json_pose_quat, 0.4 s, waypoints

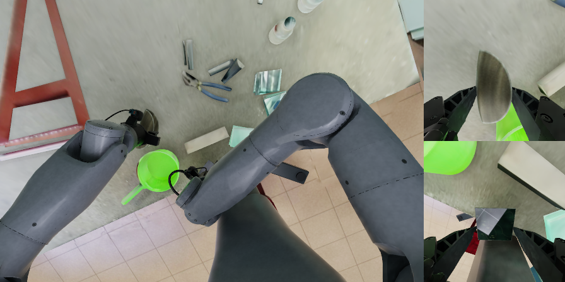R 89 60 47, -12 -5 -99, 45 -89 -1, 69. L 313 186 49, -6 -5 -100, -67 -74 8, 55. Camera 318 -56 756, -17 9 -98, -44 -90 0
{"right": {"position": [0.089, 0.060, 0.047], "rotation": [0.012, 0.971, 0.230, -0.067], "gripper": 0.069}, "left": {"position": [0.313, 0.186, 0.049], "rotation": [0.036, 0.933, -0.358, -0.017], "gripper": 0.055}}

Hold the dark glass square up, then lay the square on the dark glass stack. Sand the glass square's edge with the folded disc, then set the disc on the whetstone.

{"right": {"position": [0.098, 0.059, 0.053], "rotation": [0.012, 0.972, 0.228, -0.063], "gripper": 0.055}, "left": {"position": [0.317, 0.187, 0.057], "rotation": [0.036, 0.933, -0.357, -0.013], "gripper": 0.042}}
